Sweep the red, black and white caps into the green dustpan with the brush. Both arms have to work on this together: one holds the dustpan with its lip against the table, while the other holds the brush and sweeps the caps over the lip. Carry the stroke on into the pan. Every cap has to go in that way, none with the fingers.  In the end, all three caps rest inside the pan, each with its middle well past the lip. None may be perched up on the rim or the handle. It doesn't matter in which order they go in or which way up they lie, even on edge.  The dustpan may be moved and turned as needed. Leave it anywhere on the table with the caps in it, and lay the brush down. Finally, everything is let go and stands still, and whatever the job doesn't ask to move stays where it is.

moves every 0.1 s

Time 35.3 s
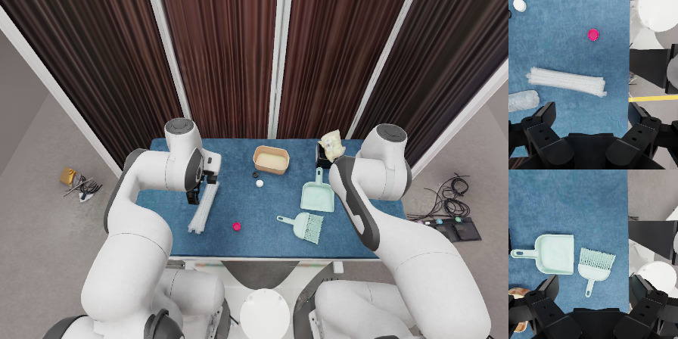C557 R579716361498600502491502400085e569633242 L453719367498600499491499400085e444633250

R500501501500501500468 L501500500500500500460
R500501501500501500468 L501501500500500500460
R499508508500506500471 L507505500500501498461
R499515514500512500480 L514510501500501497470
R498525521499518499489 L526519501500502494480
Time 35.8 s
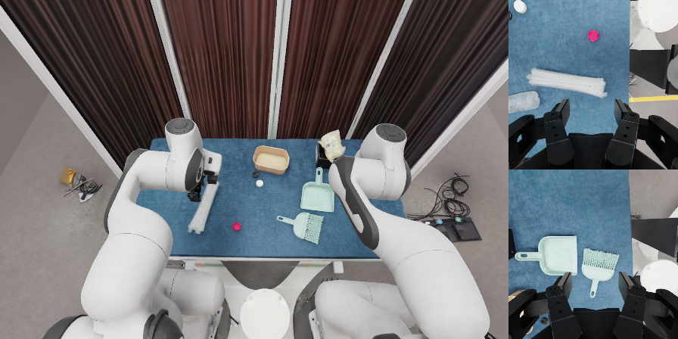C557 R580717363499600504486504401054e569632243 L454720367499600499491499400049e444633250

R497532526498521499500 L536528502500502491489
R496531523498519500500 L534529501500502492500
R496532524498519500500 L536532500499502492500
R496530525498521501500 L537532501499502491500
R496526523498520501500 L536530501499502491500
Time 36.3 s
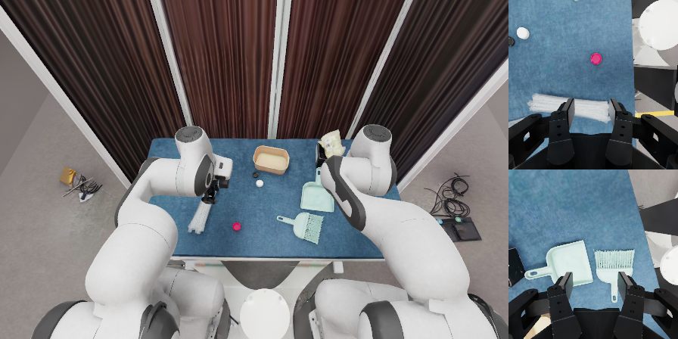C557 R579727371501600504463504407053e568628255 L466728368509600499488500401042e442631255

R496527525498520501500 L537532501499503491500
R496528528498521501500 L539533501498503491500
R496526526498520501500 L536531501498503492500
R495528527498520501500 L537532501498503491500
R495529528498521501500 L538533502498503491500
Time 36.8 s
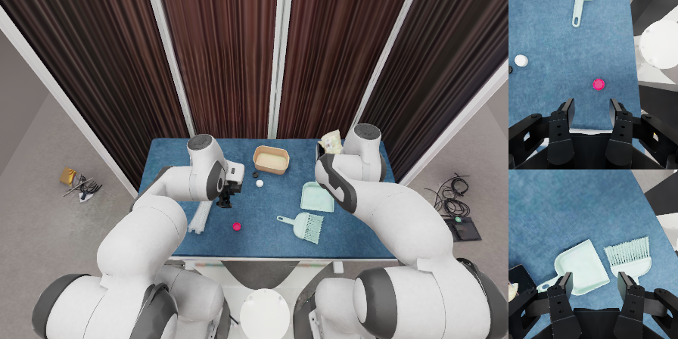C557 R578735378502600503444504417053e568626267 L478736368518598497485500401042e441629262

R496527527498520501500 L535531501498503491500
R496528528498520500500 L535533501498503491500
R497529529498521500500 L536534502498503491500
R497527527498519500500 L533531502498503492500
R498529527498520499500 L534533502498503492500
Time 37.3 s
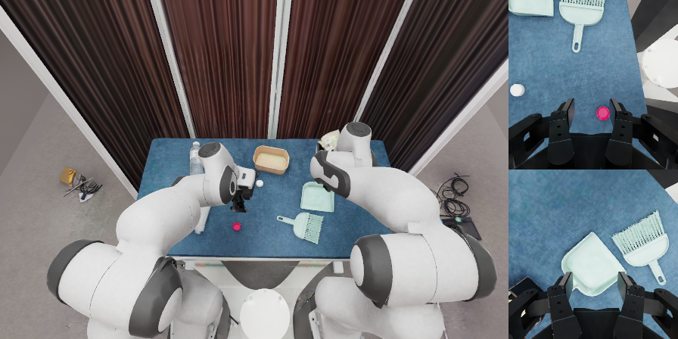C557 R577743387502600502426503433053e569625281 L492746368529596495481500402042e442626274

R499530529498520499500 L536533503498503491500
R499529527498519499500 L534531504498502492500
R499530528498519499500 L535532505498503492500
R499531529498520499500 L537533507498503492500
R499529527498519499500 L534530508498503493500
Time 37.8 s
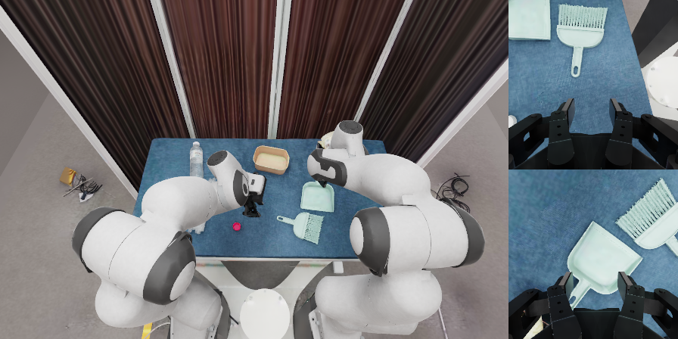C557 R576752395503600500412503453053e572627294 L505755367539592492478501403042e447625287

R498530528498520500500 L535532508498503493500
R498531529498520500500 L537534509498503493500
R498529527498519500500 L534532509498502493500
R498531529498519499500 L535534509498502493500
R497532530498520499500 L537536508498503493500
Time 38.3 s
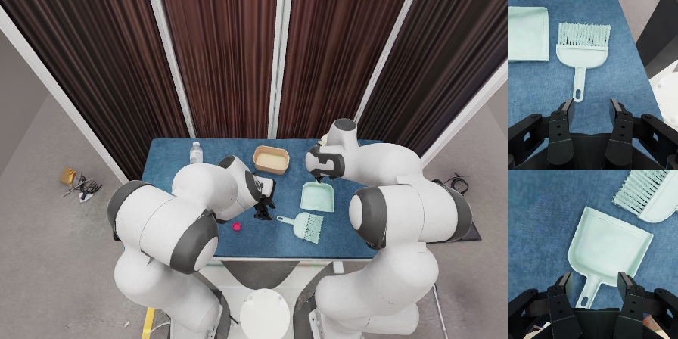C557 R576761404502600498403502478053e575631309 L519765368549586487474500403042e458627302

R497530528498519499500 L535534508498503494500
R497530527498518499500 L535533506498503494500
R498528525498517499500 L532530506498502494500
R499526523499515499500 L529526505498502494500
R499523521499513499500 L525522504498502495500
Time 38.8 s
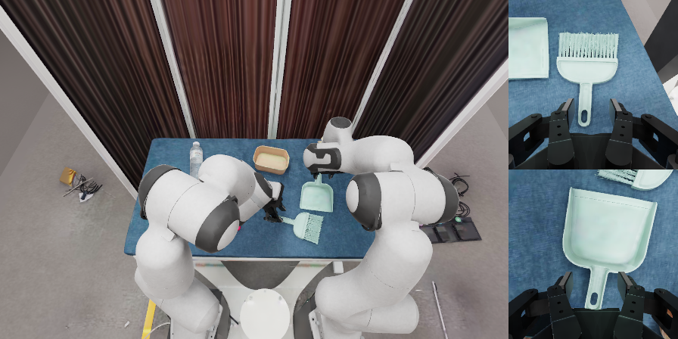C557 R575770412501600496400501499053e577637319 L529774369554583485472501404042e467632313

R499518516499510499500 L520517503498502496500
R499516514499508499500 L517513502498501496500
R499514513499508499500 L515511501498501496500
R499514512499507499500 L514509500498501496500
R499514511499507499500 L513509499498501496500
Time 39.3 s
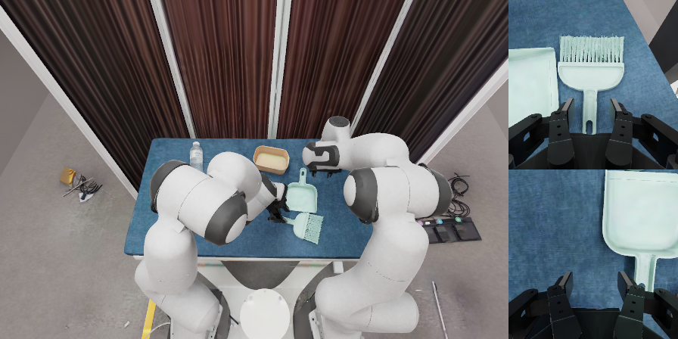C557 R575773416500600495400501508053e577640324 L534778370556581483470501404042e470635317

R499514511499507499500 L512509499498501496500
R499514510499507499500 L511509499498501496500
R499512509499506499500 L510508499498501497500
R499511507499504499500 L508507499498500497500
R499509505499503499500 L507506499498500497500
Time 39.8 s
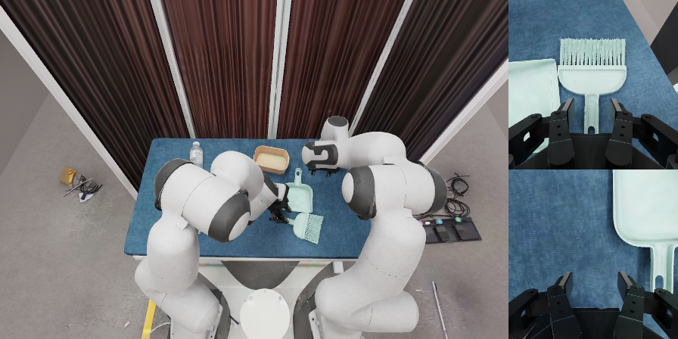C557 R575776418500600495401501514053e577642327 L536779370557580483470501405042e472636319

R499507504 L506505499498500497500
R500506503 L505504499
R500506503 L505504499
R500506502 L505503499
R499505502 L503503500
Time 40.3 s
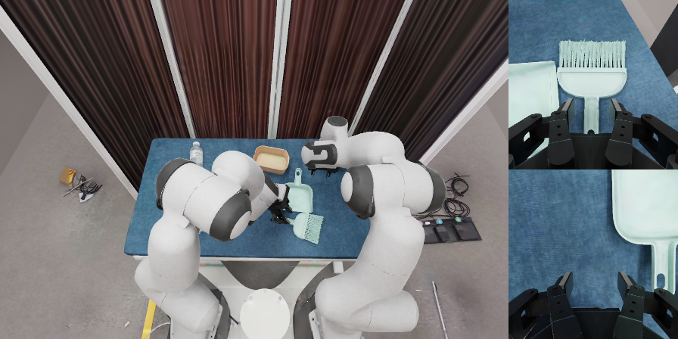C557 R574777419501600495401501515053e577643328 L537780370558579482470500405042e472636320

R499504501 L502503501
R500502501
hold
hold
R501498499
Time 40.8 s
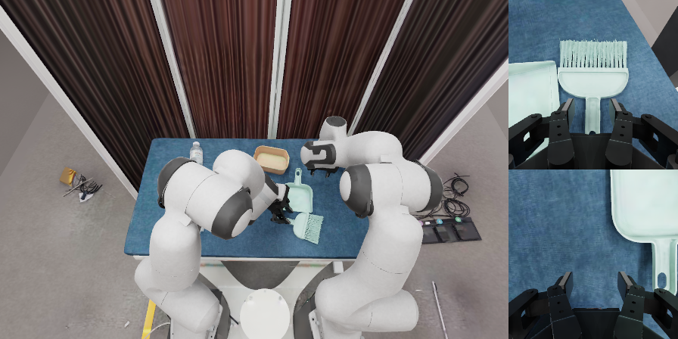C557 R574778419501600494401502516053e577644329 L537781370559579481470500405042e473637321

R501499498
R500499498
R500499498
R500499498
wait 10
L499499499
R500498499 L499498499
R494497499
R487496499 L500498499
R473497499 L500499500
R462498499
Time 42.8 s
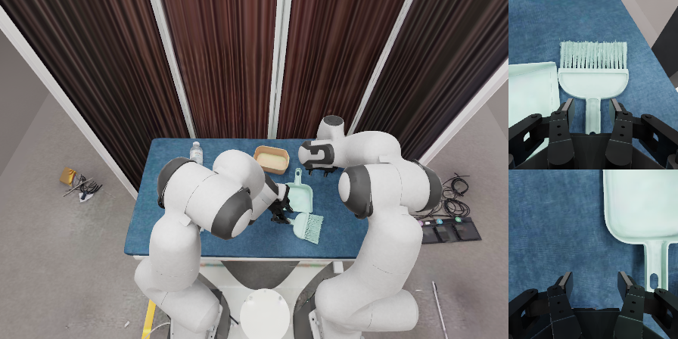C557 R572777419501600494401502516053e576643328 L537780370559578481470500405042e473637321

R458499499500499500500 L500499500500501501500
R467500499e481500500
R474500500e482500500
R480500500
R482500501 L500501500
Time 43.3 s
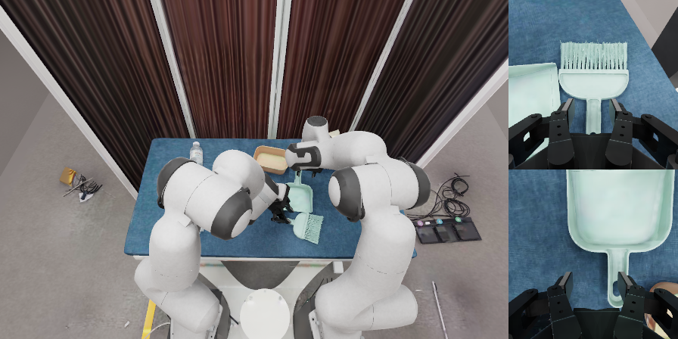C557 R558777419502600494401503513053e570643328 L537780370559578481469500405042e473637320

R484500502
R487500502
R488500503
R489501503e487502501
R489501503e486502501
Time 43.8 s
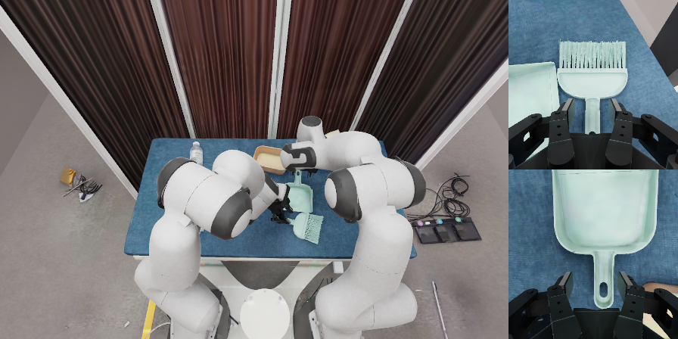C557 R553776419503600495401503514053e567643328 L537780370558579480469500405042e473637320

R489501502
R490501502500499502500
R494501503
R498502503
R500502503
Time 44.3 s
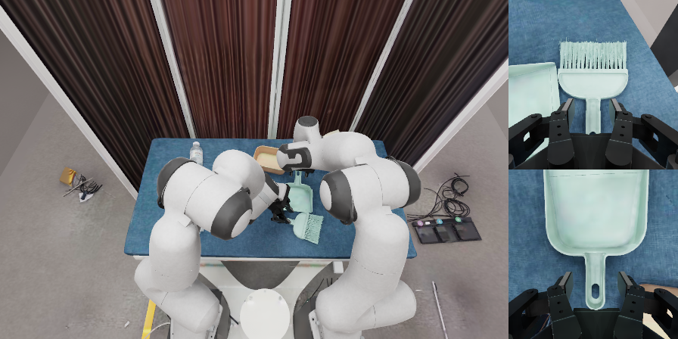C557 R550776418503600495401504514053e565643328 L537780370558579481469500405042e473637320

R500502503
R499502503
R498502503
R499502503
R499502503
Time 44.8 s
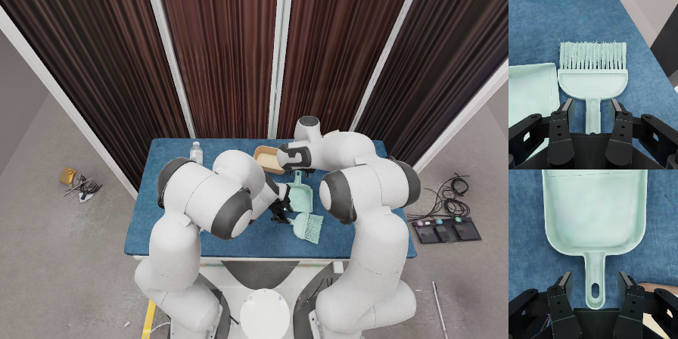C557 R550776419502600495401502515053e565643328 L538780370558579480469500405042e473637320

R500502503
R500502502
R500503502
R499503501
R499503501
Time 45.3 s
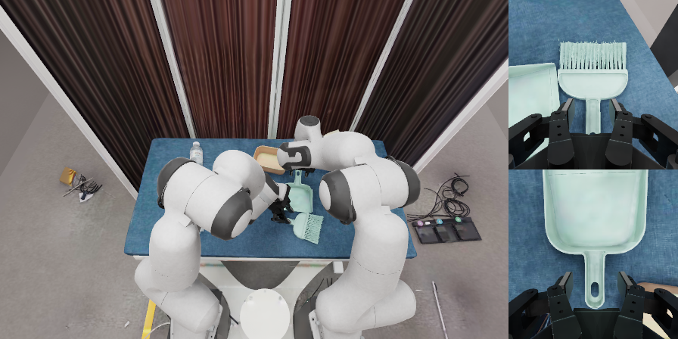C557 R550776419501600495401502514053e564643328 L538780370558579480469500405042e473637320

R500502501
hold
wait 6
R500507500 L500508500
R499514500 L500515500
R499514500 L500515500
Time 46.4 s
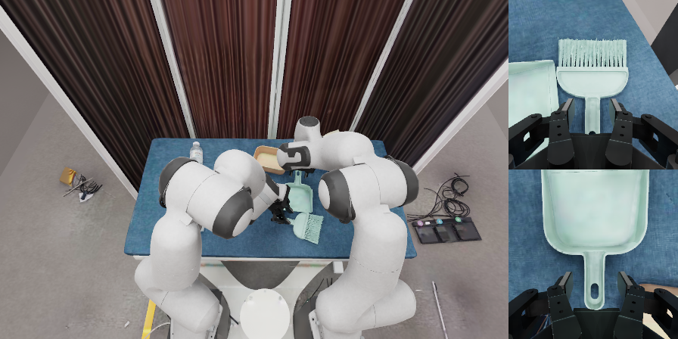C557 R550778419501600494401502514053e564644329 L537782370558579480469499405042e473638322

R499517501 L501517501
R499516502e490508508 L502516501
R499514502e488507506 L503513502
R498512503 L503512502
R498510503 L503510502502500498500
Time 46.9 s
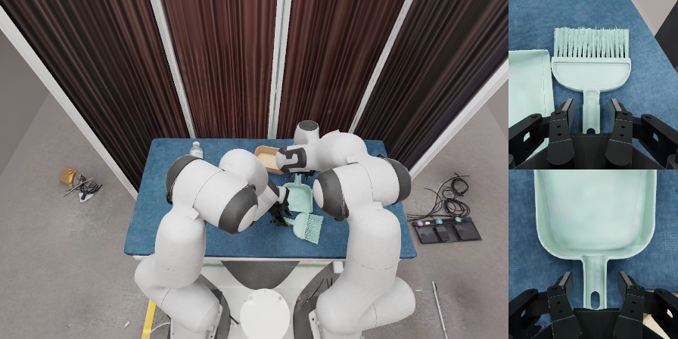C557 R550783419501600494401502514053e562646331 L537787370557580479469497405042e476641325

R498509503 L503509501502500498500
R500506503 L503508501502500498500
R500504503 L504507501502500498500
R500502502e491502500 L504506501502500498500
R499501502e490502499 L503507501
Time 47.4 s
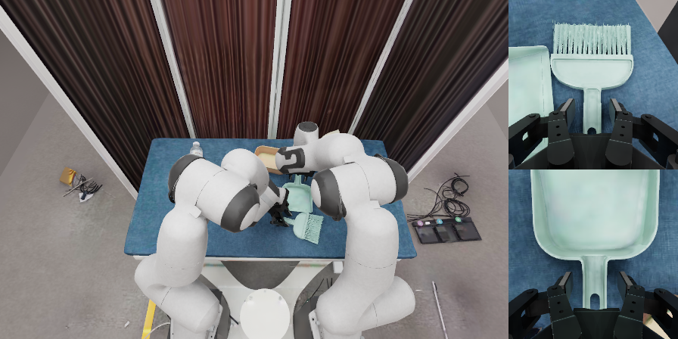C557 R550785419501600494401502514053e561647332 L537789370557580480469498405042e477642326

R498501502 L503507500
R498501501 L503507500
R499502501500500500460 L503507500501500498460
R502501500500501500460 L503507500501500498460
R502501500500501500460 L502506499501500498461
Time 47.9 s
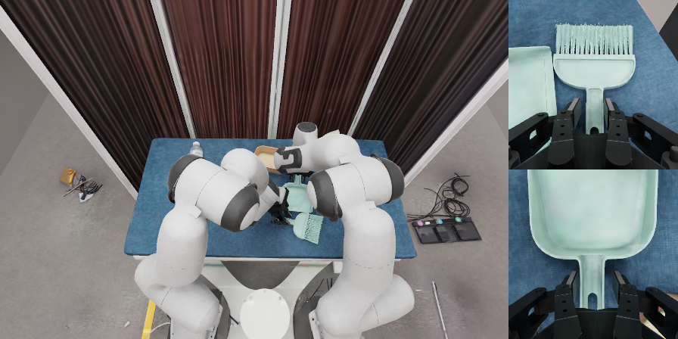C557 R550785419501600495401502514037e559648332 L537789371557579480469499405025e476642326

R500500500 L500500500500500500500
R500500500500500500507 L500500500500500500508
R500500500500500500508 L500500500500500500509
R500500500500500500508 L500500500500500500509
hold
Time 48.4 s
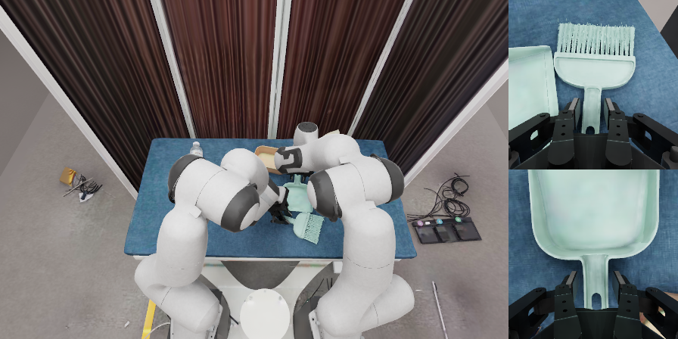C557 R550785419501600495401502514041e559648332 L537789371557579480469499405030e476642326

hold
hold
R499500500500500500495 L500502500
R499500500500500500495 L500504500
R499500500500500500461 L500503500
R500500500500500500464 L500503500
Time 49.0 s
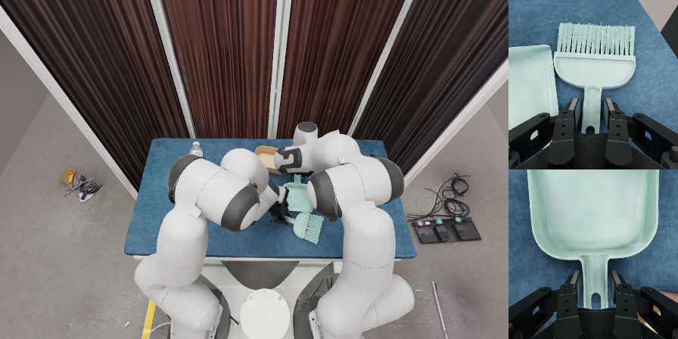C557 R550785420501600495401502514033e559648332 L537789371557580481469499405030e477642326

R500500500500500500467 L500503500
R500500499500500500467 L500503500
R500500499500500500467 L500503500
L500503500
L500503500
L500503500
L500503500
L500503500500500500470
L500503499500500500470
L500503498500500500473
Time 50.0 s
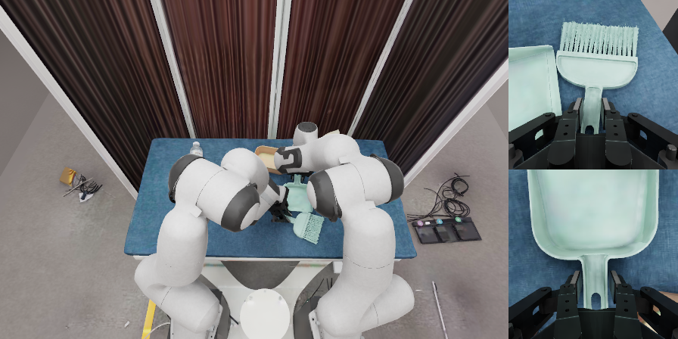C557 R550785420501600495401502514033e559648332 L537789372557580481469499405022e477642326

L499503496499500500478
L499503496499500500478
L499503496499500500478
L499503496
L499503496
L499503496
L499503496
L499503496
L499503496
L499503496
L499503496
L499503496
L499503496
L499503496
L499503496
L499498497
L500493498
L497478496500500500490
L494464495500501501490
L493453494
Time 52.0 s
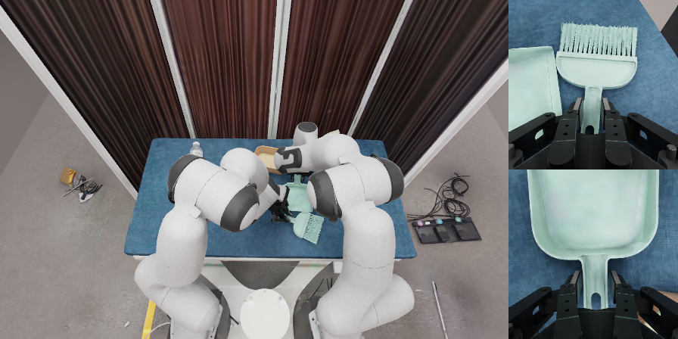C557 R550785420501600495401502514033e559648332 L537788372556580480469499405022e476642326

L481447492502501503490
L469446490504500505490
Re493500499 L460449488504500506490
R500497499e493499497 L452455486505501508490
R500493499 L449461484505501509490
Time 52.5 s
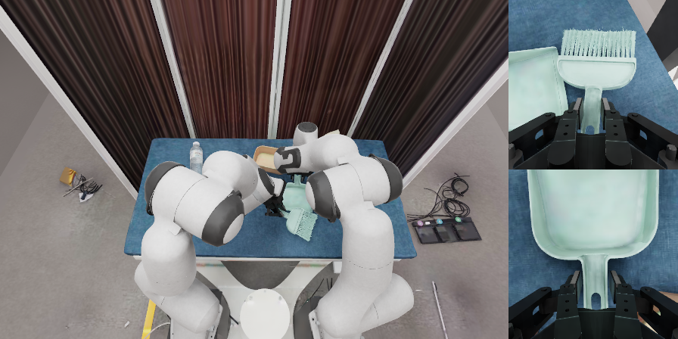C557 R550785419501600495401502515033e558648332 L527774373548586483466500406021e467633315

R500490500 L447464484505501510490
R500490500 L458471485504501507490
R500484498500498501490 L458473486504501507490
R500479495500496501490 L455474487505501508490
R500473493500494501490 L450474488505501510490
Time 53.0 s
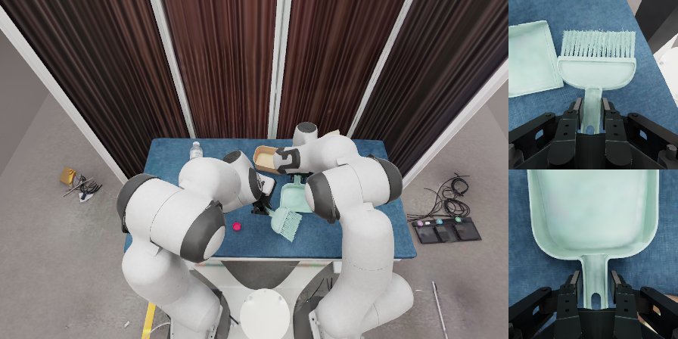C557 R550784418501600495401502513033e557647330 L512768372537592486463501407021e459628305

R500475494500495500490 L460477488504500507490
R500477484500492500490 L459477490505500506490
R500480475500488500490 L457478491505501507490
R500482467500486500490 L451479493506501509490
R501484475501489499490 L461482492505500507490
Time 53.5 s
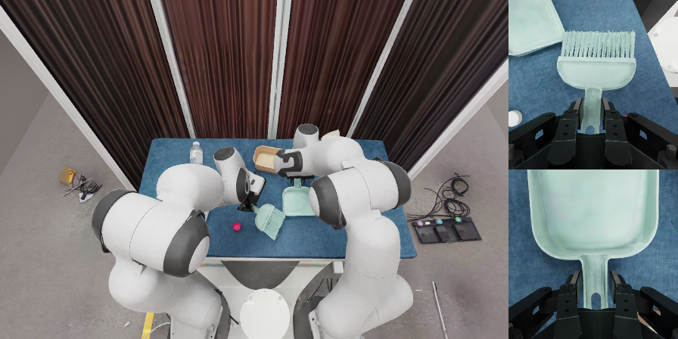C557 R549780411501600494400501502033e558642325 L497763374526596491460502408021e452626297

R500485471503487500490 L461482494505500506490
R498487466503485500490 L460483496505501507490
R497489458503483500490 L455483500505501509490
R497489464503486500490 L462484498504500507490
R497488463503486501490 L461484500504500507490
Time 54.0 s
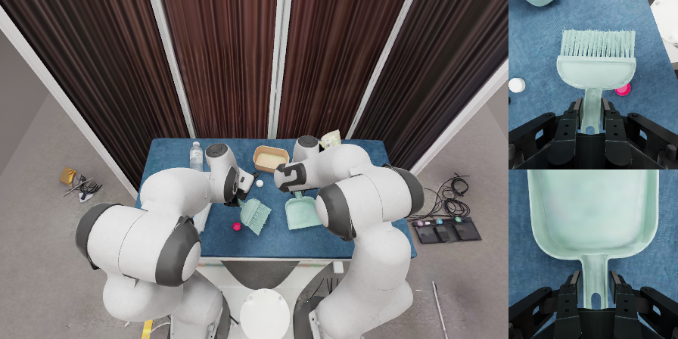C557 R547779397501600495401500485033e560636317 L484759378515599498458505409021e448625292

R497487462504485501490 L459484501504501508490
R497488458504483501490 L455484504504501509490
R498488466504486500490 L462486501503501507490
R497488467503485501490 L462485502504501507490
R497487468503483501490 L460484504504501508490
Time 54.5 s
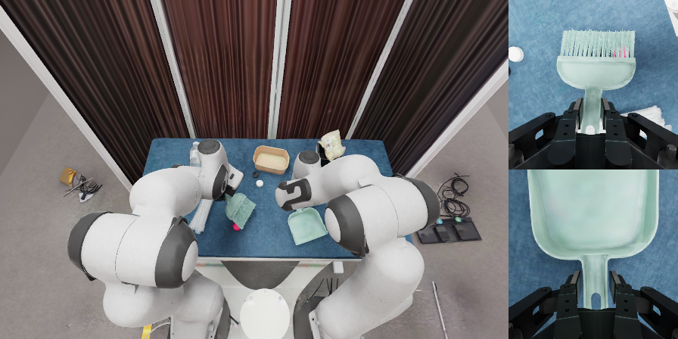C557 R546779383501600497405500470033e562632309 L471757383506600503455506411021e447625289

R496488468503481501490 L457483507505501509490
R497488472504478501490 L461496507505500508490
R497488476504475501490 L467510505504500507490
R498488487503466501490 L479523500503500504490
R498489496503457501490 L489533496
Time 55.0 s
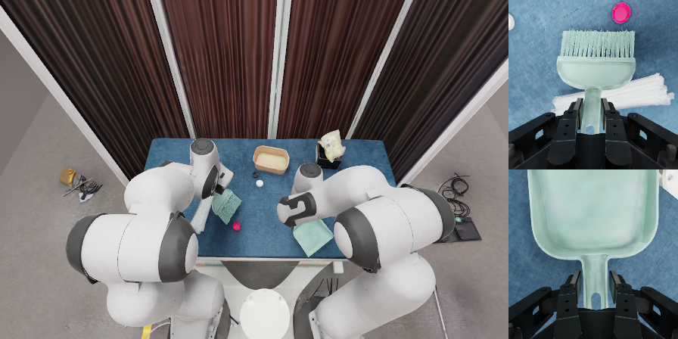C557 R545779371500600497420499440033e565629301 L458758388497600509453507412021e447625291

R499489504503445501490 L495527493
R499491507503436501490 L496517493
R499491508502428501490 L496506494
R499492508502424501490 L496500495
R499492508502421501490 L496497495
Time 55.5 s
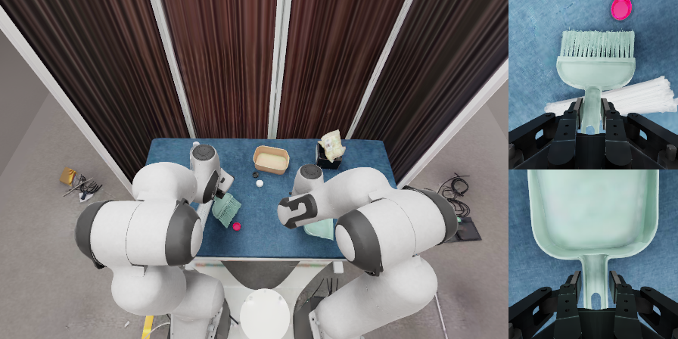C557 R545778370500600498491498400033e565628299 L458764388496600508452506412021e448626297

R499492508502420501490 L496497495
R500492508502418501490 L497497495
R501492509502417501490 L497497495
R501492509502416501490 L498497495
R501492509502414501490 L499497496
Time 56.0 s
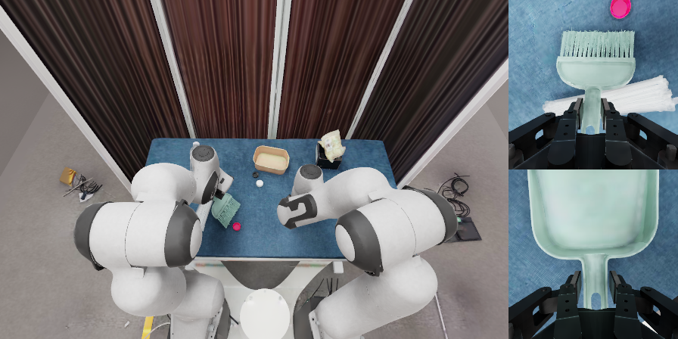C557 R545778370500600498577499437033e565628299 L457764387496600509453506412021e448625296

R501492509502415501490 L499497497
R500492509502415501490 L500498498
R500492509502422501490
R500492509502429500490
R494492501502443500490
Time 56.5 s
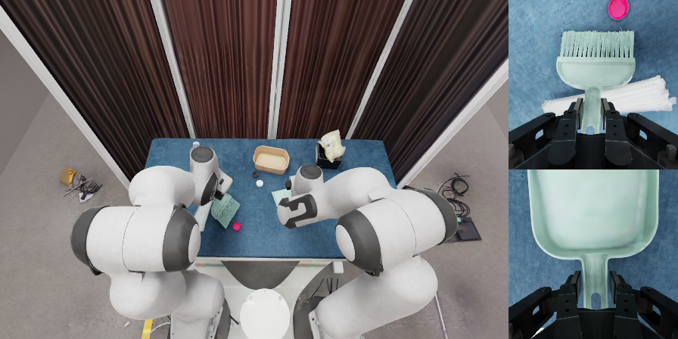C557 R545778370500600498597501525033e565628299 L457763386496599510453507412021e447625294

R489492494501456500490
R480492484500466500490
R474491476500472499490
R473490475500477499490
R471490472500479499490
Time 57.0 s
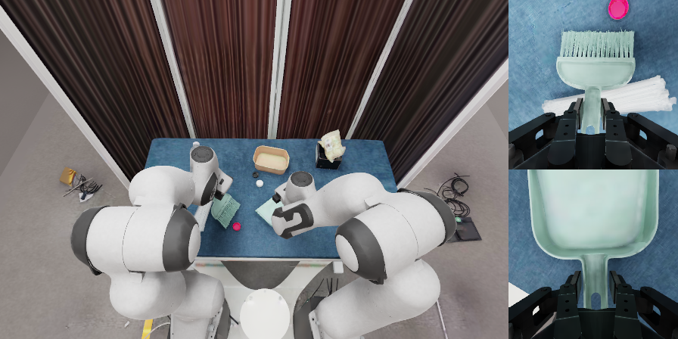C557 R537779361501600496579502561033e564628296 L457763386496599510453507412021e447625294

R472490472500480499490
R473491473500482499490
R480491481500486499490
R483492485500488499490
R486494490500489499490
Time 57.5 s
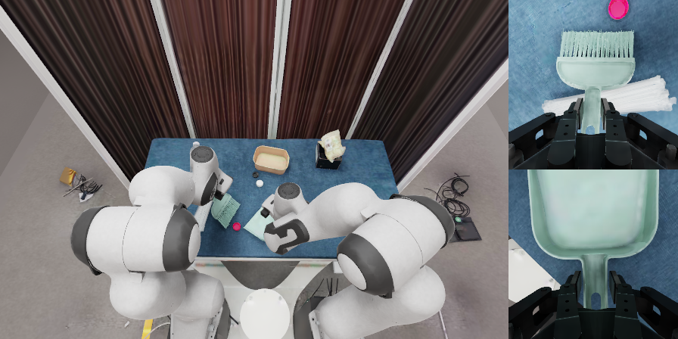C557 R528779350502600495566502575033e563627292 L457763386496599510453507412021e447625294

R487495492500490499490
R488495493500491499490
R489495495500492499490
R491494499501494499490
R493496501501495499490
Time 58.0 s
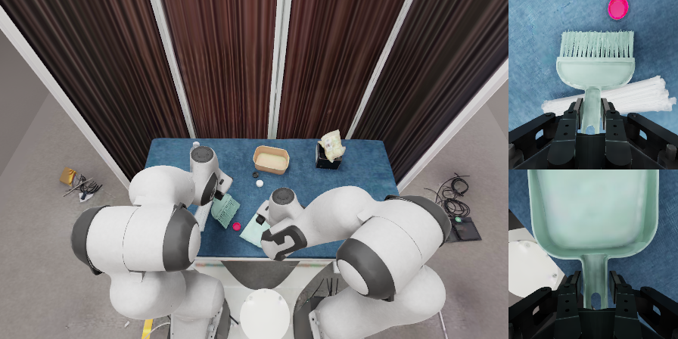C557 R525780346504600494559502580033e562627291 L457763386496599509453506412021e447625294

R494498503501495500490
R494501503501495500490
R494501504501495500490
R493502505501496500490 L501499502
R493502507501497500490 L501499502
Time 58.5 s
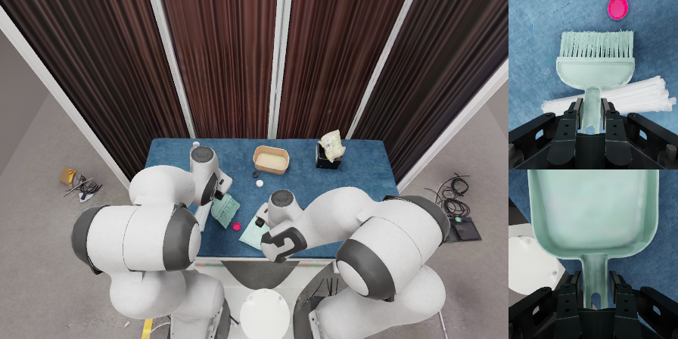C557 R525781344504600494557503582033e562627291 L457763386496599509453506412021e447625294

R493502508
R494501509
R493500509
R493499509
R493499509
